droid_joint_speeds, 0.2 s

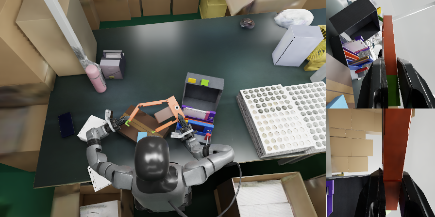R joints -46 -63 85 -26 -18 50 -59, 320 -113 199, 87 38 32, -36 3 93, 14. L joints -44 57 -18 41 -85 63 -69, 325 150 193, 40 -90 18, -35 3 94, 14. Camera -131 -30 1120, 47 0 -88, -5 -100 -2

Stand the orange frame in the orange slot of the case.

[0.00, -0.01, 0.00, 0.04, 0.02, -0.05, 0.00, 1.00, -0.01, 0.00, -0.02, 0.01, 0.01, -0.04, -0.03, 0.86]
